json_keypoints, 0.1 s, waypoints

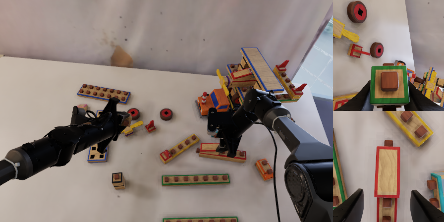R 386 -162 91, -1 26 -97, 100 -2 -2, 48. L 363 143 192, 75 -32 -57, 52 -24 82, 31. Camera 2 -36 733, 60 8 -79, 13 -99 0
{"right": {"points": [387.3, -192.9, 207.4, 351.4, -161.4, 92.1, 419.8, -162.6, 90.8]}, "left": {"points": [272.4, 181.1, 261.2, 376.1, 136.7, 213.1, 349.7, 149.0, 171.5]}}

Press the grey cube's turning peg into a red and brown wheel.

{"right": {"points": [385.4, -193.6, 206.8, 350.1, -161.1, 91.4, 419.6, -162.8, 90.6]}, "left": {"points": [320.1, 180.8, 270.4, 410.6, 133.0, 207.0, 397.3, 131.7, 192.1]}}
